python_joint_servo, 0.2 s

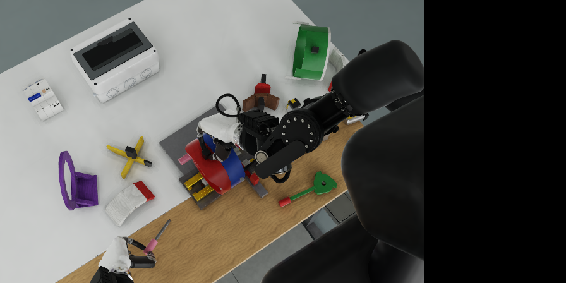R joints 110 7 -41 87 9 -37 -30, 402 26 180, -10 73 -67, 99 13 0, 14, tips -110 118 150, -123 159 165, -106 114 121, -122 112 104, -143 110 95. L joints 4 28 -65 -99 91 -14 33, 312 239 68, 6 -80 -60, 90 31 -32, 15, tips 48 117 186, 51 169 197, 52 125 145, 71 130 131, 93 133 126. Camera 27 244 1173, 36 -22 -91, -52 -85 0
right.servo_j([1.924, 0.115, -0.713, 1.516, 0.165, -0.647, -0.517])
right.gripper.move(0.014)
right.move_thumb(-0.110, 0.118, 0.150)
right.move_index(-0.123, 0.159, 0.165)
right.move_middle(-0.106, 0.114, 0.121)
right.move_ring(-0.122, 0.112, 0.104)
right.move_little(-0.143, 0.110, 0.095)
left.servo_j([0.077, 0.494, -1.130, -1.725, 1.581, -0.250, 0.584])
left.gripper.move(0.015)
left.move_thumb(0.048, 0.117, 0.186)
left.move_index(0.051, 0.169, 0.197)
left.move_middle(0.052, 0.125, 0.145)
left.move_ring(0.071, 0.130, 0.131)
left.move_little(0.093, 0.133, 0.126)

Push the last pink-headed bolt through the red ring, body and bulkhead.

right.gripper.move(0.000)
right.move_thumb(-0.110, 0.117, 0.151)
left.servo_j([-0.180, 0.476, -1.108, -1.589, 1.363, -0.542, 0.642])
left.gripper.move(0.000)
